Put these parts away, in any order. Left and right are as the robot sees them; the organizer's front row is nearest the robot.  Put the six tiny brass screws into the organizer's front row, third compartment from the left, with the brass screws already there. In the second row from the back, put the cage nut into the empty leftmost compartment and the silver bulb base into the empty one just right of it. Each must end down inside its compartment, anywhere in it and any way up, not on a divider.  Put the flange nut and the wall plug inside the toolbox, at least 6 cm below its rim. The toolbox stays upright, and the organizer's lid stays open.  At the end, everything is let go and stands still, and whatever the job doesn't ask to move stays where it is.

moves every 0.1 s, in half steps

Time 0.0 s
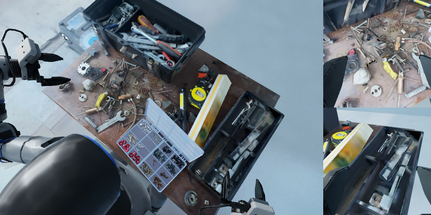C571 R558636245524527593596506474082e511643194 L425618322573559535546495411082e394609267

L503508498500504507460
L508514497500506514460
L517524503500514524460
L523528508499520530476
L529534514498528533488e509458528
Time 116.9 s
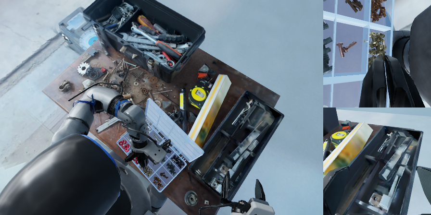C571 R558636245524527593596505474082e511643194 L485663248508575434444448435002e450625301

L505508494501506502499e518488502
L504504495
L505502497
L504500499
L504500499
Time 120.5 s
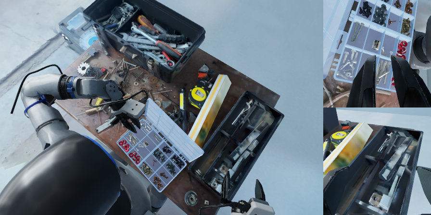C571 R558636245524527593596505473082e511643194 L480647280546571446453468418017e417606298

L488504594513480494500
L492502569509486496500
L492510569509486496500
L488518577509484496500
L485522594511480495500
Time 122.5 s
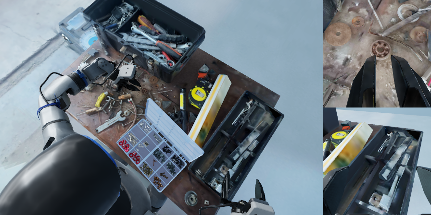C571 R558636245524527593596505473082e511643194 L478664327573566482481495402017e421619298

L493512517504494499500
L493510517504494499500
L491510516503494500500
L493510515
L492508513
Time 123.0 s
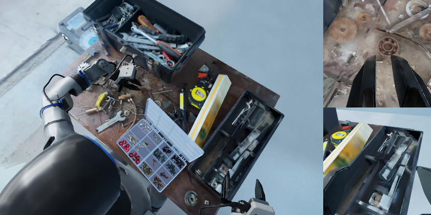C571 R558636245524527593596505473082e511643194 L478666329574566485483496402017e422621298

L492504510
L492500510
L493498507
L493498507
L495498506
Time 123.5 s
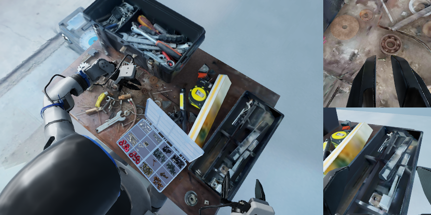C571 R558636245524527593596505473082e511643194 L478667329574566485483497401017e422621298

L495498506
L495498503
L495498503
hold
hold
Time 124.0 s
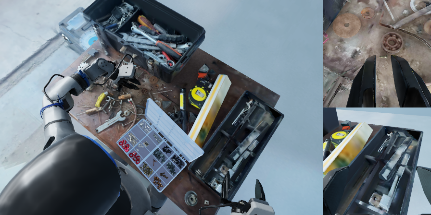C571 R558636245524527593596505473082e511643194 L477666330573567486484497401017e422621298

hold
L503504498
L507506495
L507506495
L507510495
L504514495
L502514496
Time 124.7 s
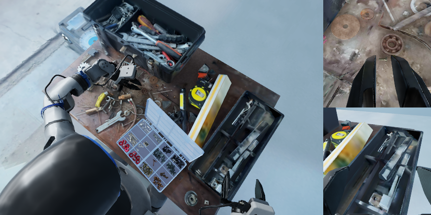C571 R558636245524527593596505473082e511643194 L478667330574566486484497401017e422621298

L500512497
L500512497
L500510497
L500508497
L502506496
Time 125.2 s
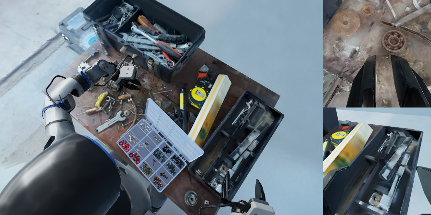C571 R558636245524527593596505473082e511643194 L477668330573567487484498401017e423622298

L502506496
L502506496
L500504497
hold
hold
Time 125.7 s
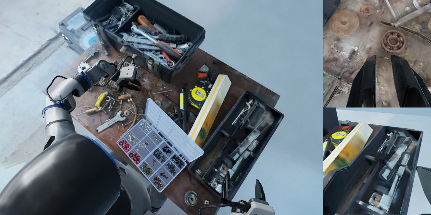C571 R558636245524527593596505473082e511643194 L478669330574566486484498401017e423622298

hold
hold
L500502497500500500484
L500502497500500500484
L500502497500500500493
L497502500500500500492
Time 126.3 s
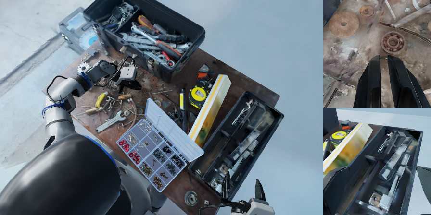C571 R558636245524527593596505473082e511643194 L478669330574566487484498401009e423622298

L497502500500500500492
hold
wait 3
L497496500
L497492500
L496482498
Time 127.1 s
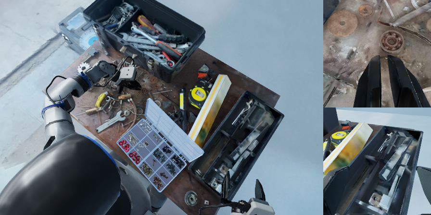C571 R558636245524527593596505473082e511643194 L477669329573567486484498401009e422622298

L498474497
L501456484497504500492
L506442474497508500492
L507430444491516504492
L512424416486522508492
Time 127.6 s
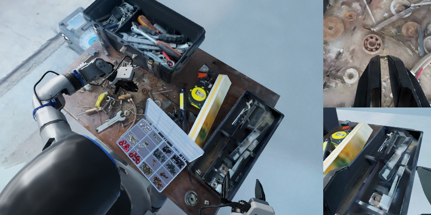C571 R558636245524527593596505473082e511643194 L475661322568570479479492403009e418616297

L514432408484522509492
L518446410486520508492
L517454415486518505492
L513466445494512502492
L511470446494512502492
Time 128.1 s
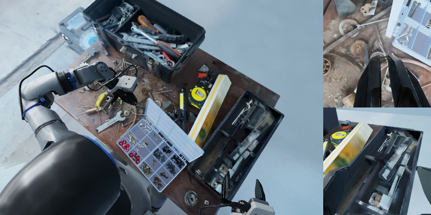C571 R558636245524527593596505473082e511643194 L476653305559572463468479408009e414608296

L514470439494514502492
L515464424491516501492
L511474446494512499492
L513478445496512501492
L517480437496514501492
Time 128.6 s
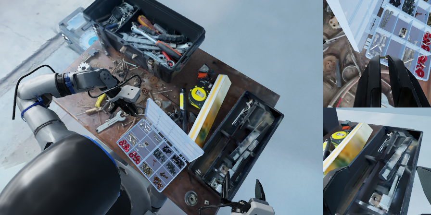C571 R558636245524527593596505473082e511643194 L478649292553571453460472413009e414607296

L519480419494518502492e511516509
L512486440496512501492e509516506
L513492442497514502492
L515496438498516504492
L519500419495522506492
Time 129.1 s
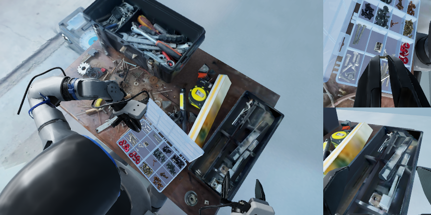C571 R558636245524527593596505473082e511643194 L481647279546570446452468418009e418610298

L507504444496514505492
L507512444496514508492
L512518440496516512492
L516522421494524516492
L512532423495524521492
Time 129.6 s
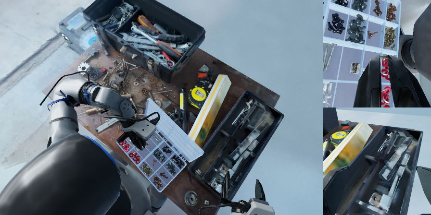C571 R558636245524527593596505473082e511643194 L485651262530571436442461429009e432618303

L509538433496520522492
L509536443498518521492
L506526459500512514492
L505524469501510512492
L503522476501508509492e533496499
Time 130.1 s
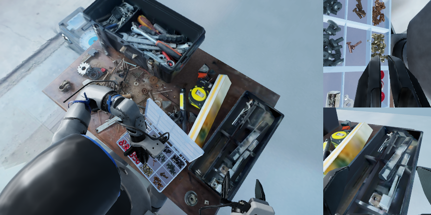C571 R558636245524527593596505473082e511643194 L486658251513573433440452436009e446625302

L505522479503508508492e532490500
L505518482503506505492
L505514482501504504492
L504508485500504503492
L506504488
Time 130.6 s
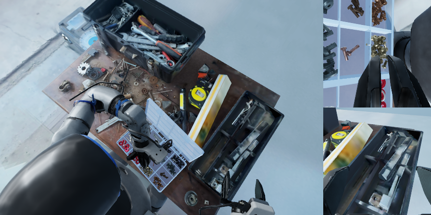C571 R558636245524527593596505473082e511643194 L486662248507574434441450437009e451624301

L506504488500504500492
L506504488501504502492e517490500
L505506489e517488500
L505502489
L503498491
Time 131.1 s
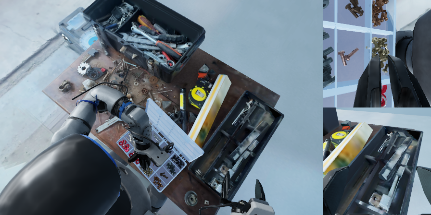C571 R558636245524527593596505473082e511643194 L487664247505575434441449437009e453624301

L505496494
L504494495
L505494497
L505494497
L504494495
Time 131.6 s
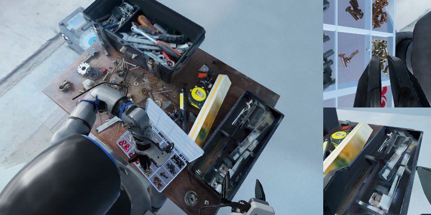C571 R558636245524527593596505473082e511643194 L487664247505575434441449438009e453624301

L502496496
hold
hold
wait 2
L500500500500502500514
L500500500500502500505
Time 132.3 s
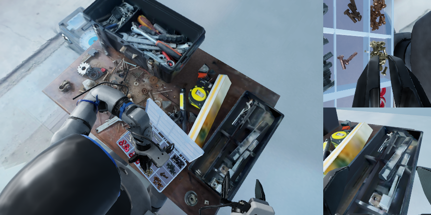C571 R558636245524527593596505473082e511643194 L487663246505575434440449439013e454624301

hold
hold
hold
hold
hold
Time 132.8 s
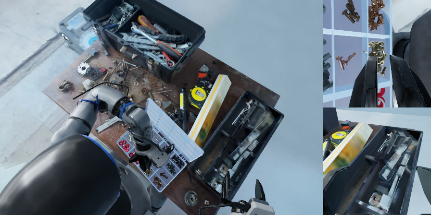C571 R558636245524527593596505473082e510643194 L487663246504574433440449439014e453623301

hold
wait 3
R494502492494500502460 L495484513499498498500
R487506485490498502460 L490470524497496495500
R480512478482498503460 L476464543497494492500
R477516474480498502475 L466466553499492491500
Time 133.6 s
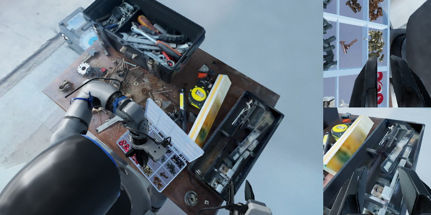C571 R556638242523534591596505474032e509641191 L484659252508574433441449437014e447620303

R482512481484500501487 L472476544501492492500
R483516480483500504500 L469484543501492492500
R482522478481500504500e485480469 L464490550503490493500
R480526475478500503500e483476465 L460494565507486493500
R474530477478496503500 L463490562507488493500
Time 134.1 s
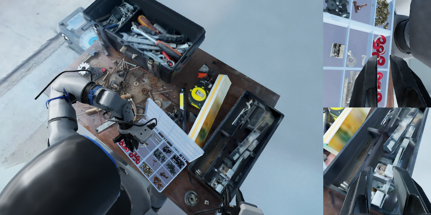C571 R553642237522547585596504473024e506638185 L477657262516575435445452431014e431613304

R472532478481494504500 L463490565508486494500
R474534477478494503500 L463492565509484496500
R475534471477496502500 L464490567510484498500
R473534465477496502500 L467488572509484499500
R472534463477496502500 L468488573509484499500
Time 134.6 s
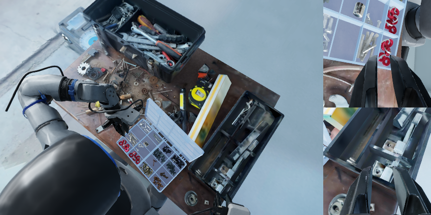C571 R546650230517562577597502476024e501634180 L468654278525578443454458422014e416604297

R471530459477496502500 L468490576510482500500
R471526459478496503500e469464473 L468490573510484500500
R475522461481496501500e472464473 L472492568510486500500
R481516472487496502500 L476496553507488500500
R486512480491496501500 L478498542506490501500
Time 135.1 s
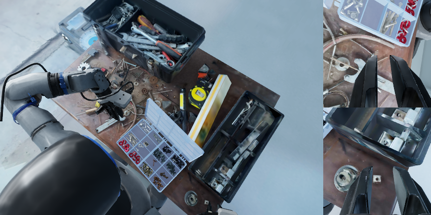C571 R541655223514573567598500479024e495628175 L463652290530581450461463416014e412599293

R487514482491498501500 L478498535504490502500
R490514482491498501500 L480498531505492504500
R493514483493500500500 L481500528505492504500
R496512483494500502500 L484500523504494502500
R497512485 L485500520504494502500
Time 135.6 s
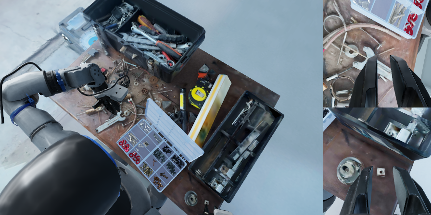C571 R538658220512575565598501481024e493626174 L460651296532582453464465414014e411598292

R497510485494502502500 L485500518504494502500
R495508486494502502500e494484492 L485500518502494503500
R497508485494502502500e494484492 L485500518502494503500
R495506489 L487500516502494503500
R498504494 L491500511
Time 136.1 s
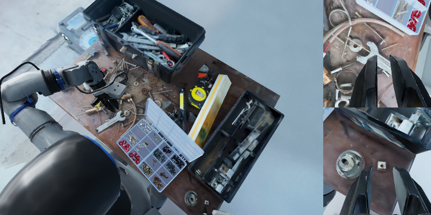C571 R538659219511578562598500482024e492624173 L459651298532583454466465413014e411598292

R498504494 L492500510
R498502494 L493502507
R498502494 L493502507
R500502493 L495500506
R501502494 L495500506
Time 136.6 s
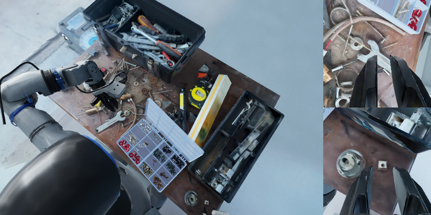C571 R538659218511578562598500482024e492624173 L458651299532583455467465412014e411598292

R501500494 L495500506
L495500503
hold
hold
hold
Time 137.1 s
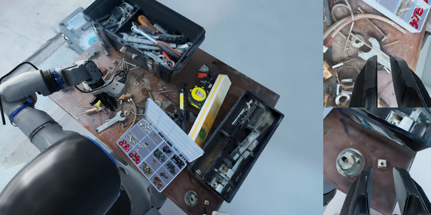C571 R538659218512578561598501481024e492624173 L458651299532584456468465412014e411598292

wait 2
R501506502
R501512504
R500516507
R501518509
R501518509497498500500
R500518507
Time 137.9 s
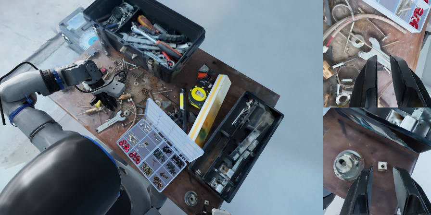C571 R538662219511578562598502480024e492625174 L458651299532584456468466412014e411598292

R500518507
R502518506
R501518509
R501518509
R501518509
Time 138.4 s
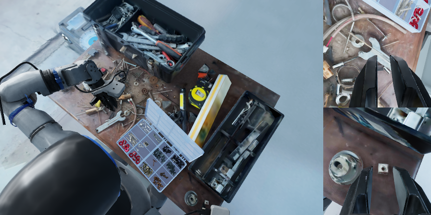C571 R538666220511578562598502480024e493627175 L458651299532584456468466412014e411598292

R501516509
R500516507
R501516504
R500514503
R500510503
